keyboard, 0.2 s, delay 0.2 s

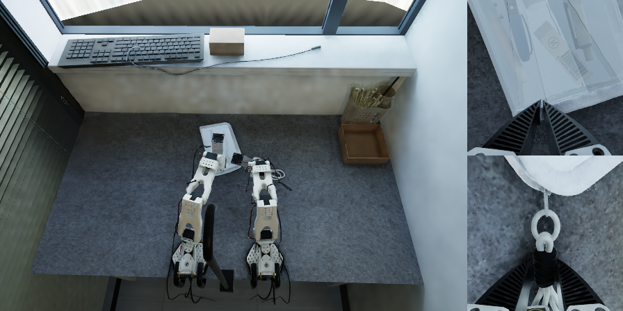R 71 905 444, 0 94 35, 26 -34 91, 11. L -55 882 436, 10 96 27, 99 -7 -11, 0. Camera 927, -2 88 48, 100 2 0

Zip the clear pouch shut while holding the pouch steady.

R> a3 s5 i12 e4 j5 x11 L> f2
